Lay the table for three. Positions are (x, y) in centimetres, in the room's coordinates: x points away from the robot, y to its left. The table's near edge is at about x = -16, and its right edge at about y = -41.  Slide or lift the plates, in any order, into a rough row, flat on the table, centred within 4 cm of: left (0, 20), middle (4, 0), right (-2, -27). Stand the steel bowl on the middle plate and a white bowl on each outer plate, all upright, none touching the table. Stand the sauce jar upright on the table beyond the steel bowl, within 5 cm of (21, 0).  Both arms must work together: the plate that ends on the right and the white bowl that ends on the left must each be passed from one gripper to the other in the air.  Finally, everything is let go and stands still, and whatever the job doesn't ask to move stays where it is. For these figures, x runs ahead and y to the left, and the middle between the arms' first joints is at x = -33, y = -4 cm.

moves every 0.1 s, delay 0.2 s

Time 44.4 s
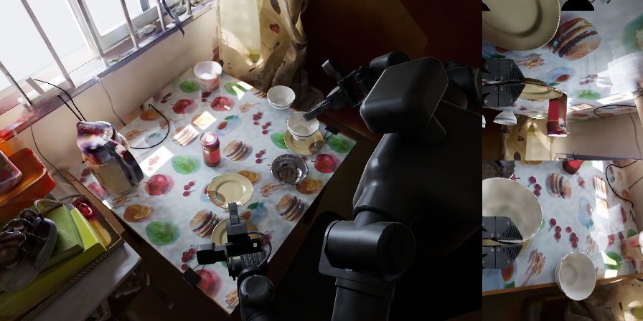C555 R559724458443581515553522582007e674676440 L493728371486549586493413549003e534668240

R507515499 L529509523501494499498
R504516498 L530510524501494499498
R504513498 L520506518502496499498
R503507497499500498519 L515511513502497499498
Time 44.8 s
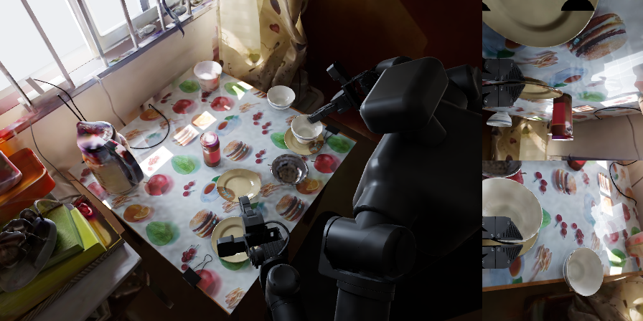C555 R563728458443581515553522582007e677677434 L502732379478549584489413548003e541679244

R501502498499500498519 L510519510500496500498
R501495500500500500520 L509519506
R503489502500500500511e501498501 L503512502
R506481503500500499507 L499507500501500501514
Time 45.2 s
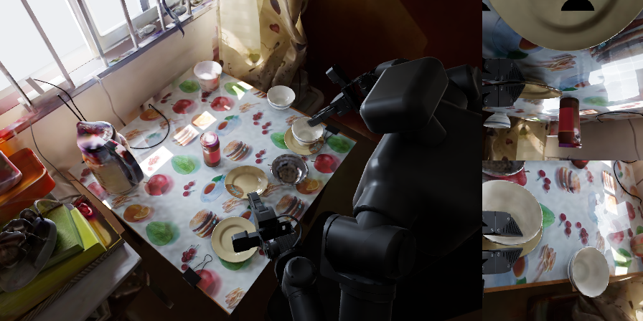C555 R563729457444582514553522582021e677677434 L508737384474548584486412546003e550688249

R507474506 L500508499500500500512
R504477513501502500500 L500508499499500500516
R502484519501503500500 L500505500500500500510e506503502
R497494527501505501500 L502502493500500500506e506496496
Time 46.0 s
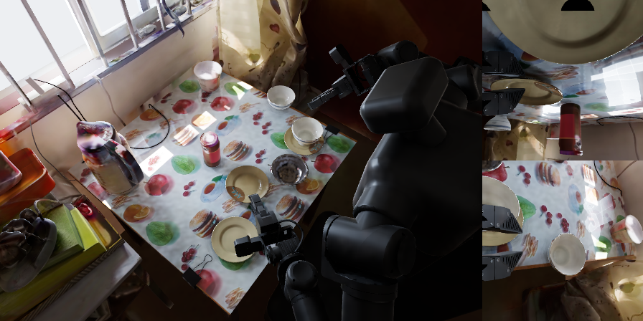C555 R563718469444580520558522578030e676674440 L509740382474547584486412545020e552687248

R492506528500505501500 L509483484497504503500
R492505529501505501500 L511479491494507505500
R493504522501503500500 L509481499494507505506
R495504516500502500500 L508487503495506505506
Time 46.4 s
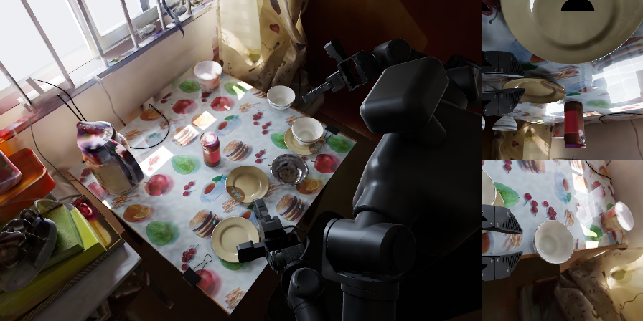C555 R559720480444579524563522574030e673674444 L513735376476549584491413549020e549680242

R495504516500503501505 L511489508493510507507
R495505519501504501505 L515488512491513509500
R495504517501503500500 L516490515491514511505e486510510
R495504515500502500500 L518494516491514510500
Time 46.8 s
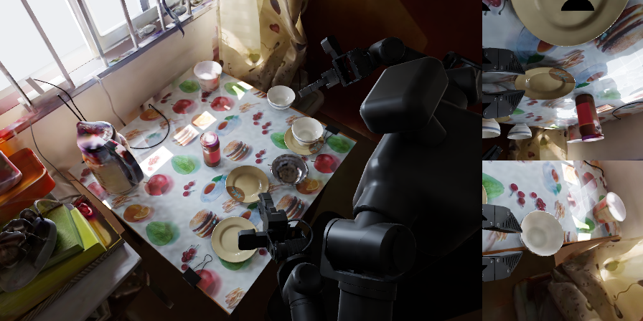C555 R557721488444578528566522571032e670674447 L517730377482556581505419558027e543677242

R496503514500502500500 L516496515492512509500
R497504512500502500500 L514496515493511508500
R497503511500502500500 L515497514493511508505
R498503510 L513497513494510508505
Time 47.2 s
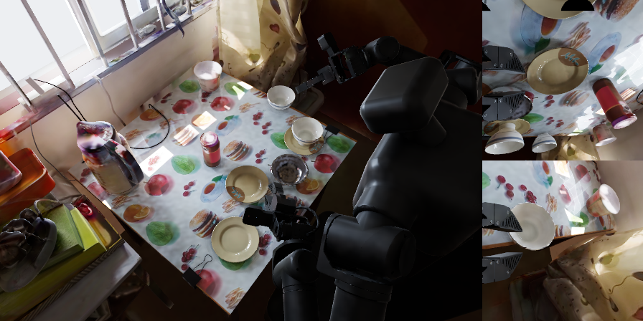C555 R555721494444577530569522569034e668674449 L524728383489565575528430566030e538682247

R499503508501501500500 L509497510496507505500
R499503507 L507498508497505504500
R498503506500501500500 L507499507496505504500
R499503507 L507499506496505503500
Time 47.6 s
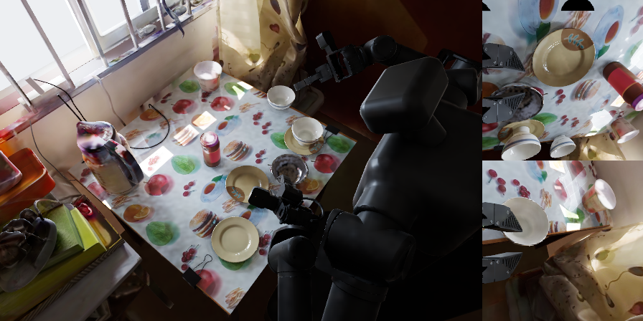C555 R554722497444577532570522568034e667674451 L529727388492571570542438567035e534689254

R499503505500501500500 L504499505497504503500
R499502504 L503500504498503503500
R500502503 L503500503499502502500
R501502502 L503501502498502502500
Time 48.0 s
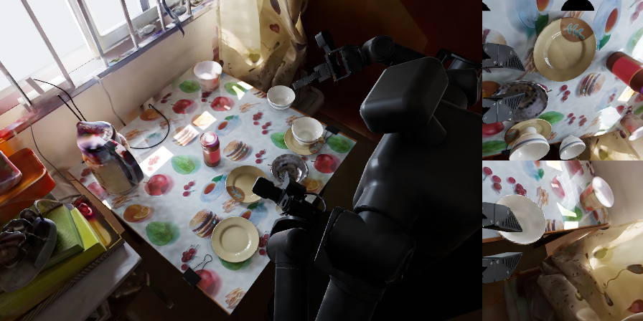C555 R553722499444576533571523567034e666674451 L532727390493574567549444567035e532692259

R501502501 L503501503497503502500
R501502501 L504500504498503502500
R501502501 L501500502
hold
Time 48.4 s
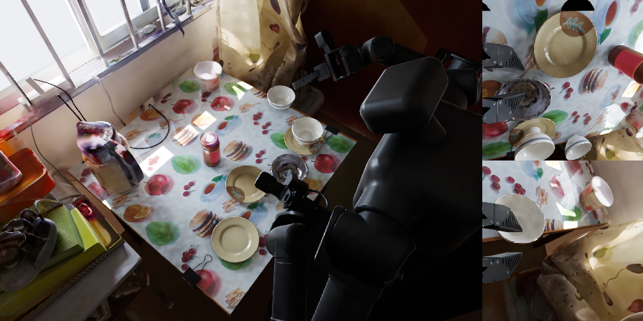C555 R553722500444576533571523567034e666674452 L533726391494575566553447566035e531694262

hold
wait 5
R497506501 L500507504
R494512503 L500513508
R490521505500501500496 L501521515500500499496
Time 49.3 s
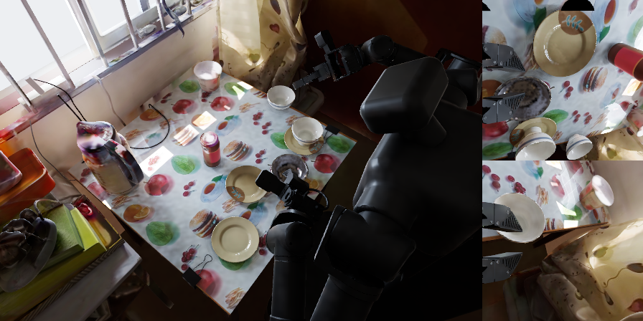C555 R553723500445577533571522567034e665674452 L533727392493576565554448566035e531695263

R486526507 L501526519
R488523504 L501522515
R490516503 L501516512
R491512504 L500512512
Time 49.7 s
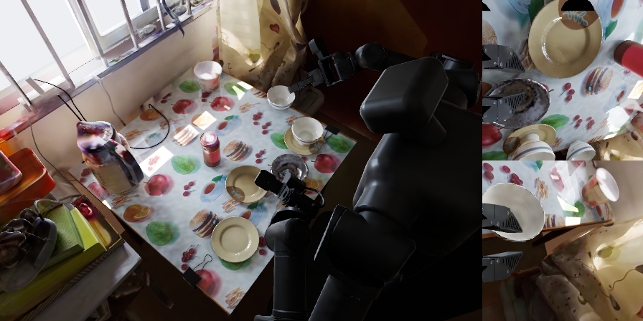C555 R549732502445577533571522567032e662676453 L533736397493576565554448566032e533699268

R494507502499500500468 L500507507500501500468
R498502501499500500469 L500502503500501500468
R499499501500500501478 L501499501501500500478
R501501500500500500494 L501499501501500500491
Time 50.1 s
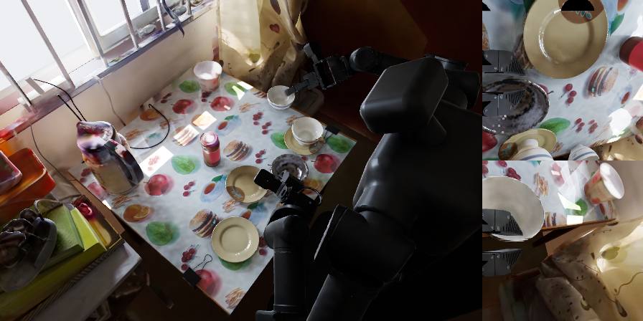C555 R546736503445577533571522567015e659677454 L533740401493576564554448566016e534702271

R501501500500501500494 L501499501500500499491
R501501499500501500494 L501499501500500499491
R501492499 L500490501
R501484500 L500481501
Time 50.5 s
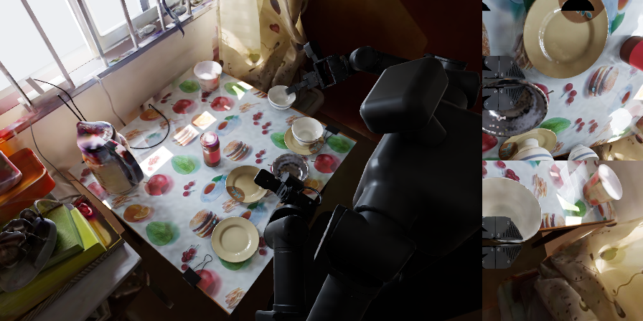C555 R546735504445576533571523567007e659677454 L533740401494576565554448566010e534702271

R499477501 L499475502
R499476501 L499475502
R499484501 L500484502e503503504
R499492501 L500492503e505503502
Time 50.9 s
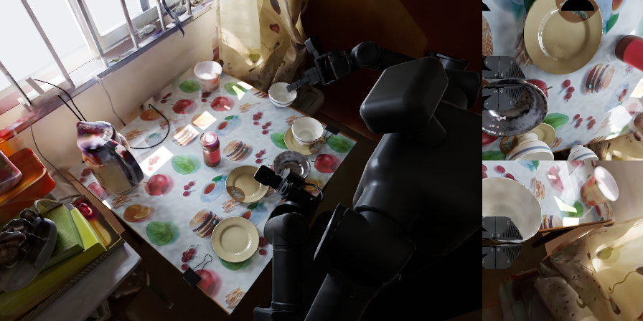C555 R546730503445577533572523566007e659676455 L533734400494577564554448567010e533702272

R499498500 L500498501
hold
hold
R499498500
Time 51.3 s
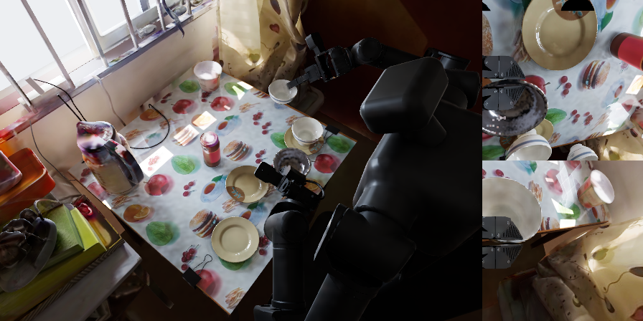C555 R546728504445577533571522566007e659675456 L533731401494576564554448566010e533702273

R499498500
R500498500
hold
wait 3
R498500496500499500494 L499500500
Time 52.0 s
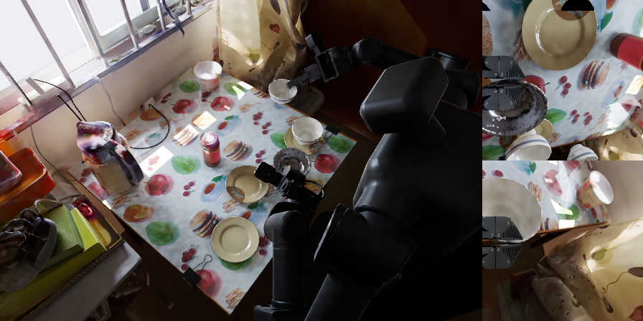C555 R546727504445576533571522566007e659675456 L533731401494576565554448566010e533702273

R496499493 L498500500
R493498486500497500494 L492500498500503500491
R489496481500495500494 L486500497500505500491
R486494474500494500494 L471500496499507501491
R484493469500493500494 L466500495499510501491
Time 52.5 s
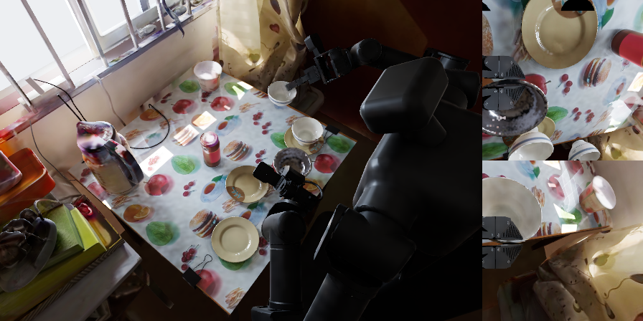C555 R544727500444577532569522568007e659675456 L532731400497576565555447564010e531701272

R482493466500492500494 L458500495499510502491
R487495477500494500494 L469500496499506502491
R488495477500494500494 L468499496499506502491
R486494473500494500494 L469499495500510500491
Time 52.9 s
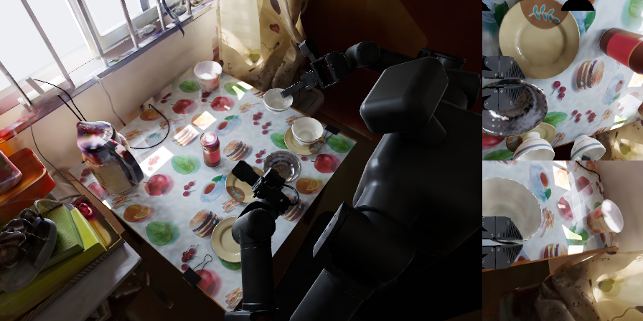C555 R539725488442577526563522574007e657676457 L521731398506576564564447556010e518693272

R482493466500492501494 L457499494499510501491
R487494477500494501494 L469499496499507501491
R487495477500495500494 L469499497499506501491
R485494472501494500494 L469501495499510500491
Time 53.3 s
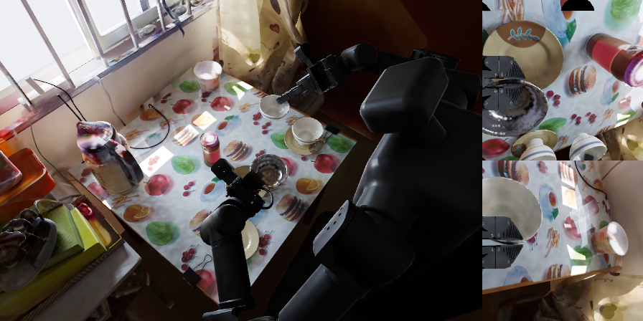C555 R534723477439577521556523580007e653677458 L510731396515576563571448547010e509687274

R482492465500492501494 L460500495499510501491
R487494476500494501494 L471499497499506500491
R488495479500495500494 L480503498500504500491
R487495477500495500494 L485509498500505500491
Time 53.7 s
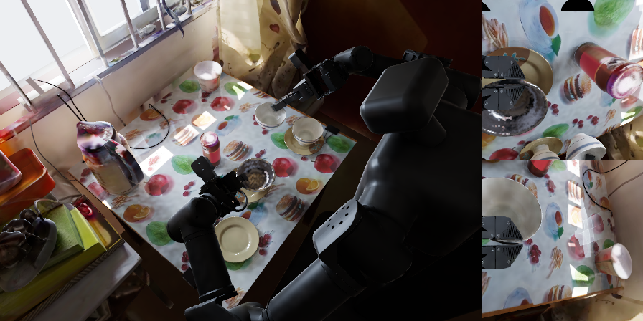C555 R528721466438577516549522584007e649679458 L498731394523577559577448537010e502683279

R483493469500493501494 L488511498
R483493467500493501494 L494512500
R482492465500492500494 L498514500
R487494476500494500494 L499511500e497494498
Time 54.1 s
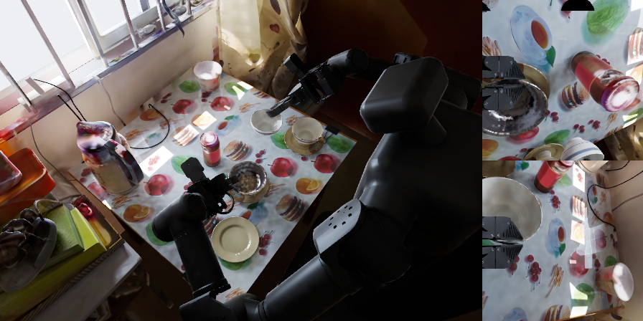C555 R524719456437577511543522588007e643681459 L493734393526577558579448533010e500682283

R486494477500494501494 L499503500500500499518e495491497
R485494473500494500494 L498498498499501500518
R482493466500493500494 L497496499500500501515
R486494477500495501494 L497499498500499501507
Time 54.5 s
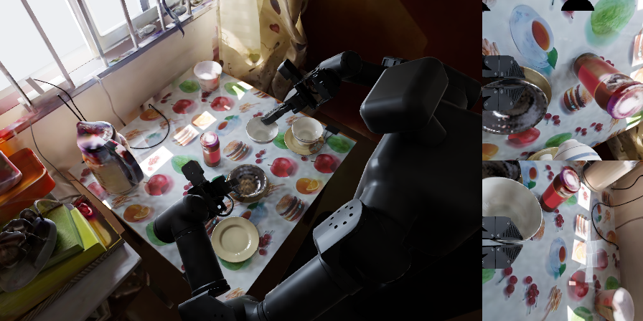C555 R518717445437577506535522591007e635684458 L493737393527577558578447533016e500681282

R488495479500495501494 L495491496499499500506
R488496477500494500494 L493482494499500500505
R488496477500494500494 L488471493501500503505
R490496483500496500494 L488466493501499505500e492479488
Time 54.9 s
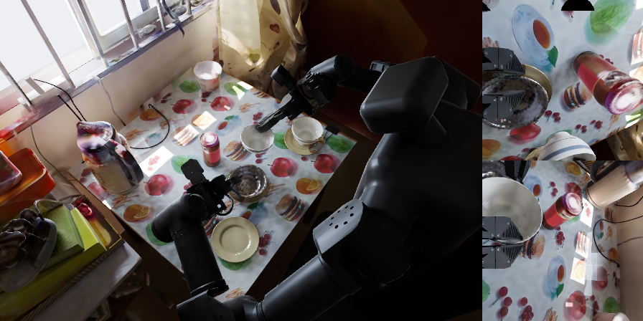C555 R513715434436577501527522594007e627687457 L493734392528577557578447533028e499679281

R493497488 L491473495501499505500e493481490
R494498490500498500494 L494474497501499507500
R494498490500497500494 L497469498501500509500
R495498491 L496470499502500509500
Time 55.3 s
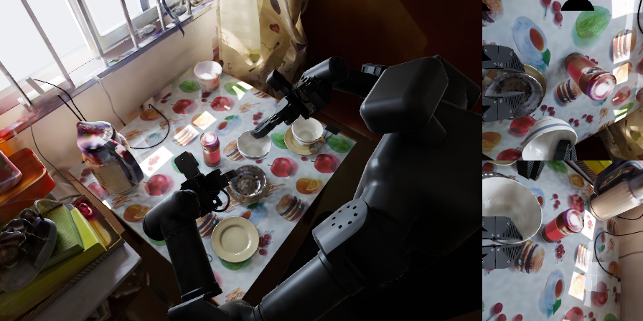C555 R510713428436577497523522595007e621688456 L489722390523577559581451533032e496672278

R495498492 L496470501503499510500
R496499492500498500494 L498471501502499511500
R496499493 L500472502502500510500
R496499494 L502478504502500509500
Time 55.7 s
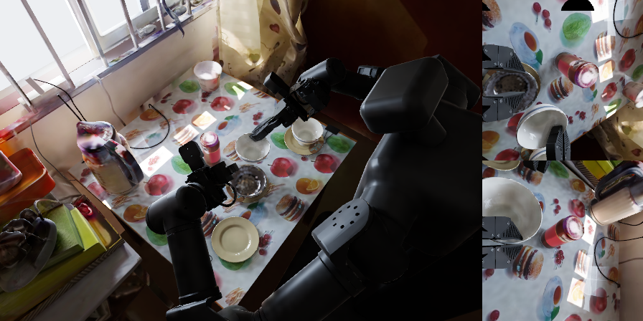C555 R508713424436577496520522595007e618689455 L489710390513578561586461532032e496668274

R497499494500499500494 L502483505502499508500
R497499496 L503487504502499506500
R497499498 L502490503501499505500
R498500498 L501494502500500503500
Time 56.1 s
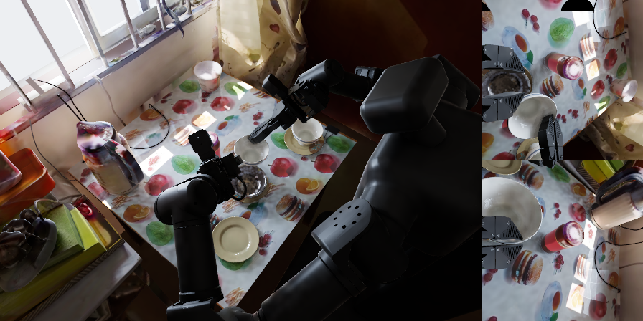C555 R507712422436577495519522596007e616689454 L490701391504578563590470531032e495665273

R498500496500498500494 L502496503500500502500
R497499495e497496504 L502498503500500502500
R496498494 L503498504501500502500
R497499495500499500494 L502498504501499503500
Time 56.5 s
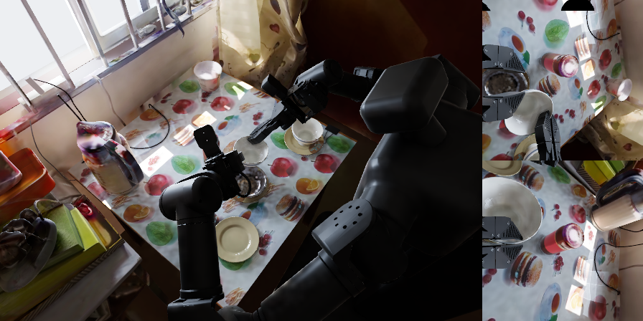C555 R507712421436577494518522596007e615689454 L491699393500577563591474531032e495665274

R497499495 L503499503
R497499495500498500494 L504499503500500502500
R498499496 L502500502
R498500499
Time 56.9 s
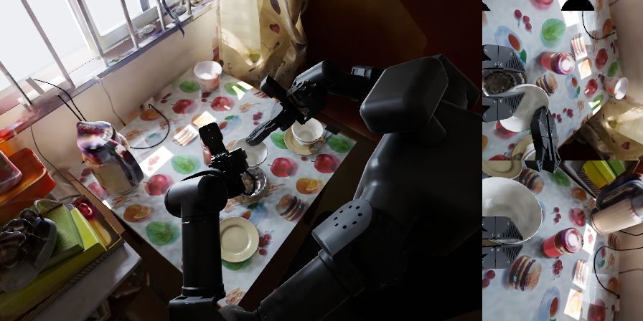C555 R506712419436577493516522596007e614688455 L493698394497577564592477531032e495665274

R499500499 L498500500
L498500500
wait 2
L499511506
L500519511
L504522511
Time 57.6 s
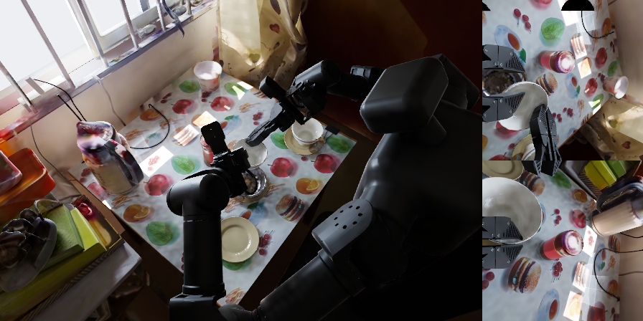C555 R505712418436577492515522596007e613688455 L493698395496576564592478531032e495666275

L503518509
L502514507
L502511506
L501509504
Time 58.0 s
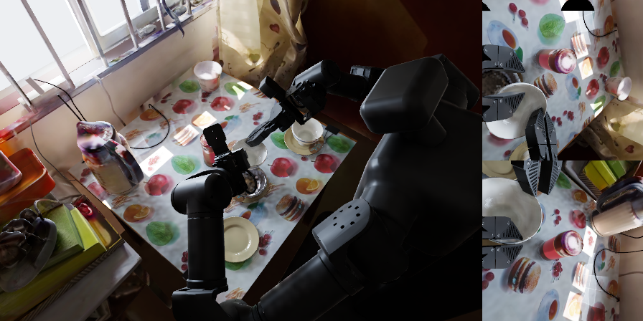C555 R505712418436577492515522596007e613688455 L493705399496576564592478531032e495670278

L501508504
L501506504
L501506503
L500506503
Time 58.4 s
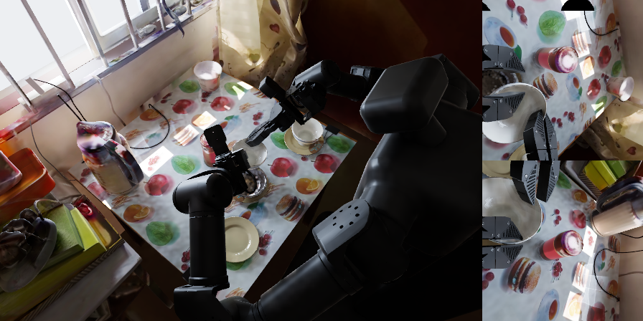C555 R505712418436577492515522596007e613688455 L493708401496576564592478531032e495672280

L501506503
L501505503
L501503502500500500468
L501502500500500500468
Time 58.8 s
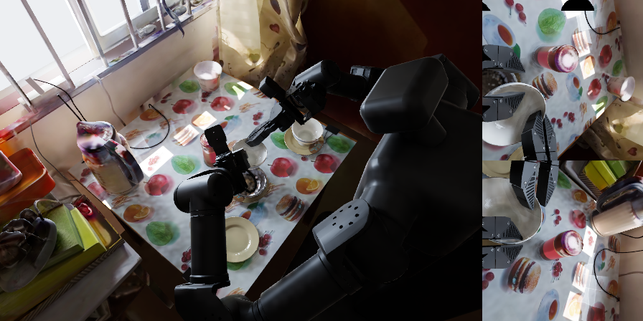C555 R505712418436577492515522596007e613688455 L493710403496576564592478531032e496674281

L501501500500500499477
L499502499499500500492
L499501499499500500493
L499501499500500500493
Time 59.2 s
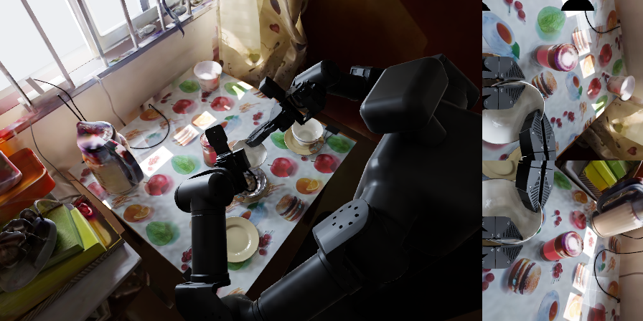C555 R505712418437577492515523596007e613688455 L494711403497576565592478531008e496674281

hold
L499501498
L499501498
L499501498
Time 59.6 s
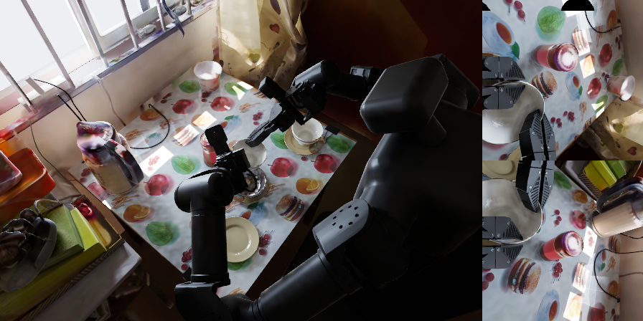C555 R505712418437577492515523596007e613688455 L494711403497576565592477531008e496674282

L499501498
L499501498
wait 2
R500500501500500500525
R500500501500500500525
R500500502500501500520
R500501499500500500508 L501499502
R500501498 L501499502
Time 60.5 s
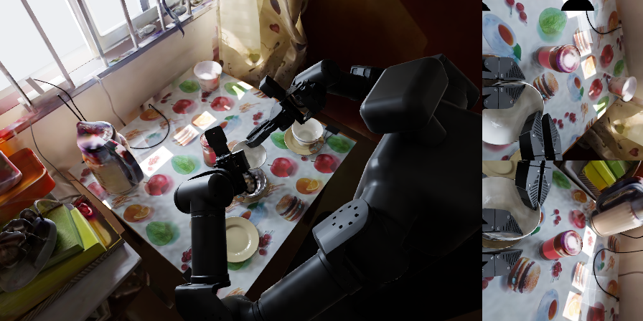C555 R505711418436577492515522596026e613688455 L493711402497577564592478531007e496674281

R500501497 L500499502
R501502496
R501501496
R503496497 L501499501
R506492497 L501499501
R506488499 L500499500
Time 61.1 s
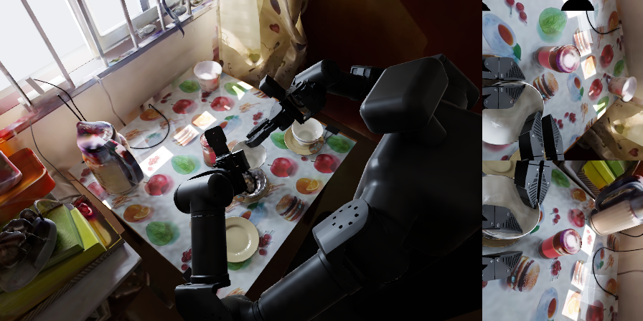C555 R505711419436577493515522596030e613688455 L493711403497577564592478531007e496674281

R506487500 L500500499
R510479502500500500522 L499501493500502500494
R515471503500500500522e506478520 L498503488500504500494
R510476503500500501516e507478519 L497503490
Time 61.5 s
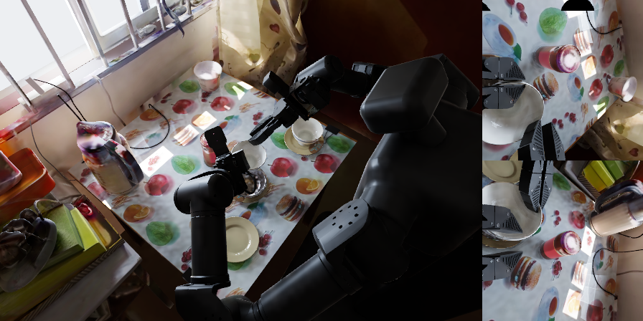C555 R509707419437577492515522596033e614686457 L493712402497577564593478531007e496674280

R510477506501500501524 L497504486499504500494
R513473507500499500519 L497506480500507500494
R508477507500500501514 L495505484500504500494
R505482508500501501505e508475516 L497504482499505500494
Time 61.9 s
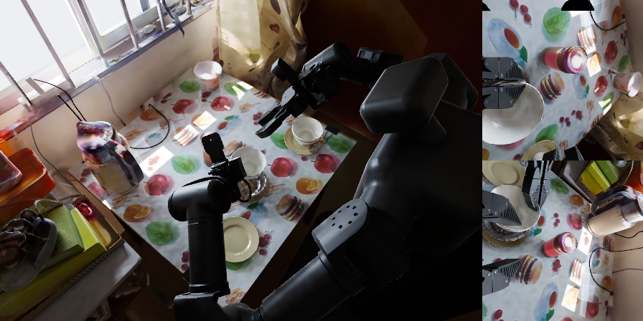C555 R514696420437577492515523596060e616678464 L492713396502577564594478525007e497671276

R507483507e510471517 L496504476499508500494
R505488508 L491503468499508500494
R502495501 L492501466499509500494
R501498498 L492500465500509501494
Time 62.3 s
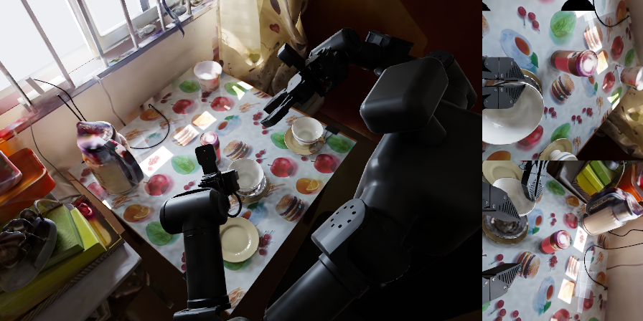C555 R516689424436577493516523596069e619670469 L490715387508577563596478516007e498666268

R501498499e503488506 L495500476500506500494
Re504486507 L496502475499507500494e507486485
L495502470500509500494
R500501498 L494503473499507500494
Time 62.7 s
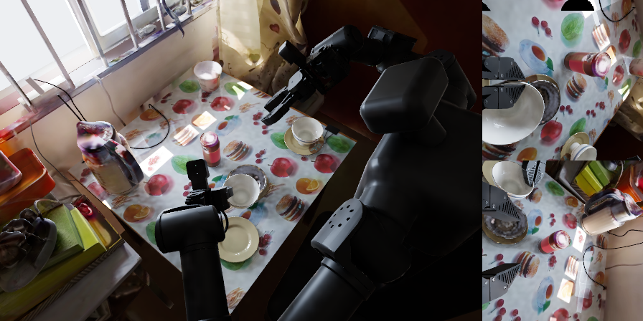C555 R517687425436576492516523596069e620667471 L487715375515578561597478504007e501657259

R500501497 L496508478499506499494
R500501497 L496511478499507499494
R500501498e501492503 L495520474499508500494
R500501498e502491504 L495525474499509500494
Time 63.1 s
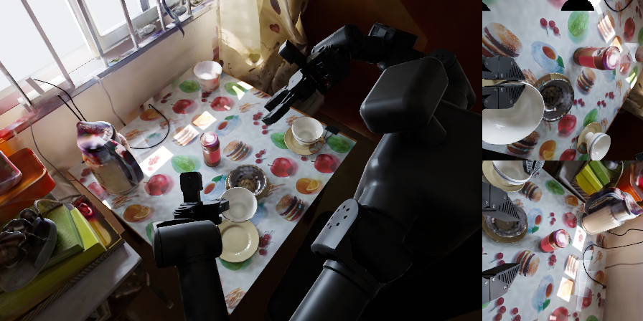C555 R517687425436577493516522596069e621665472 L485717364522578559597478493007e504651253

L497523478498507499494
R500500498 L498520485499505499494
R500500497 L498520487500505499494
R500500497 L500522490500503499494
